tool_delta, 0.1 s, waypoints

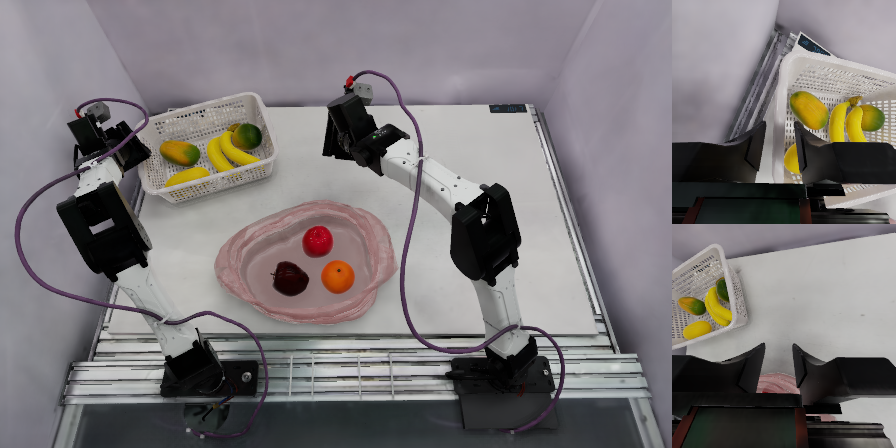R -20 773 665, -23 60 77, 96 28 7, 44. L -536 850 716, -14 58 80, 89 -29 36, 44. Camera 958, -3 86 51, 100 3 0

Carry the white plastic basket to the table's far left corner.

R500500500500500501501 L537510418500499500499
